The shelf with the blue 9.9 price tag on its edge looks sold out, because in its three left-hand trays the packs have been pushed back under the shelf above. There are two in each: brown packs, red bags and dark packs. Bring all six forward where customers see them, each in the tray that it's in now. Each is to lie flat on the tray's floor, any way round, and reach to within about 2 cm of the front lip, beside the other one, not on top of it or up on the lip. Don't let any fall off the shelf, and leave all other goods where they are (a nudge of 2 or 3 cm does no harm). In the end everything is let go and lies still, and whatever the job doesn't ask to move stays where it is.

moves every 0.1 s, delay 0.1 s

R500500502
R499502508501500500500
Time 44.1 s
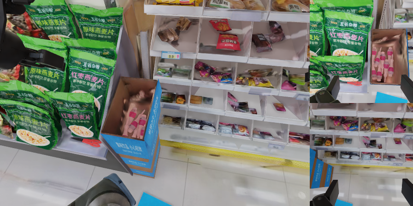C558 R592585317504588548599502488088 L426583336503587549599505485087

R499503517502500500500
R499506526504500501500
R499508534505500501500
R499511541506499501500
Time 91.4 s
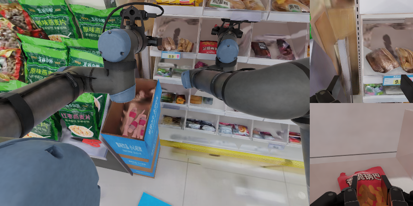C558 R581644450527531591596500471035 L484617402517557580598500480087

R505504483499503500500
R504504484499503500500
R504504484498503500500
R503504484498503500500
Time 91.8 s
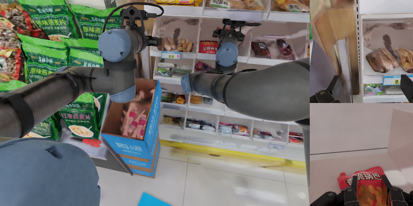C558 R582644445531532590594500467035 L484617402517557580598500480087

R504504483498503500500
R503504484
R503504484498503500500
R503504484498503500500
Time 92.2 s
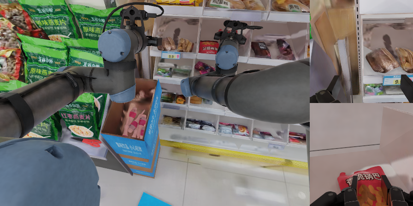C558 R584644439534532588593500464035 L484617402517557580598500480087

R503504483497503501500
R502504484497502501500
R502504484496502501500
R502504484495502501500
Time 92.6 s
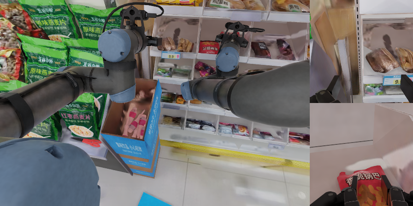C558 R585644434536535586592500461035 L484617402517557580598500480087

R502504482494502502500
R501504484495502502500
R501504484496502501500
R500504484496502501500
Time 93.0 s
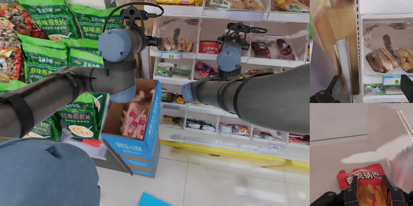C558 R585644428538540583591500459035 L484617402517557580598500480087

R500504482496502501500
R500504484496501501500
R500504484495501502500
R500504483493501503500
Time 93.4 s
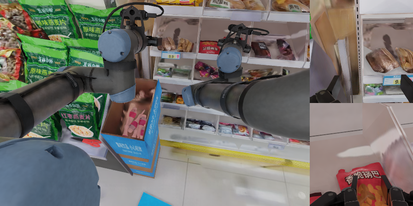C558 R585644423539544581590500457035 L484617402517557580598500480087

R499504482492501504500
R499504485493501503500
R498503485494500503500
R498503483494500502500
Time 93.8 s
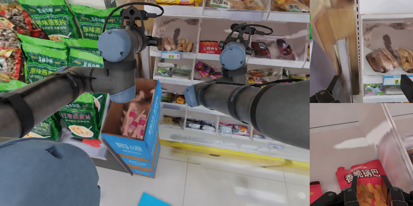C558 R585644417538552577590500455035 L484617402517557580598500480087

R497503482494500503500
R498503484494501502500
R498498490497500501500
R499491494500500499500
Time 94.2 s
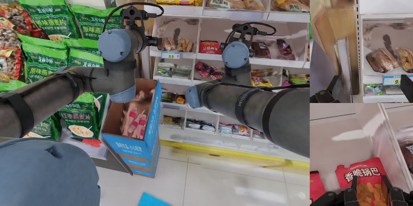C558 R584644412537557573589500455035 L484617402517557580598500480087

R499486497503500498500
R500482498504500498500
R500488498
R500489495503500499500
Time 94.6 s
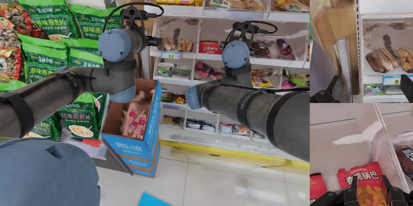C558 R584639412538554575590500455035 L484617402517557580598500480087

R498490491503500499500
R498486489505500498500
R498486490505500498500
R499491494503500498500
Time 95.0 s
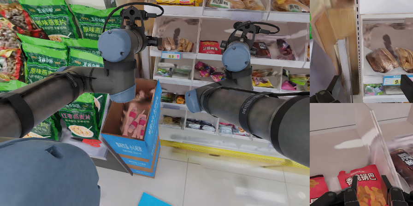C558 R584635408539549578589500455035 L484617402517557580598500480087

R499496497
hold
hold
hold
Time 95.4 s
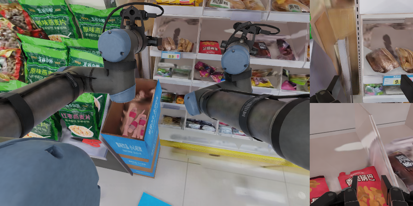C558 R583634408539548578589500455035 L484617402517557580598500480087

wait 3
R498497495499499501540
R496493491498498501540
R494491487498498502540
R496493490498498501539
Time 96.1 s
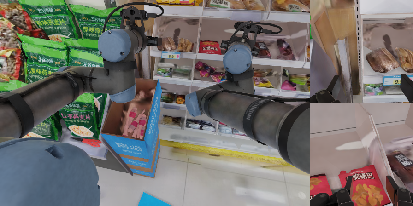C558 R582632405537550578590500457062 L484617402517557580598500480087

R496493490498498501526
R496492490498498501514
R495491488497498501500
R495494490498498501500
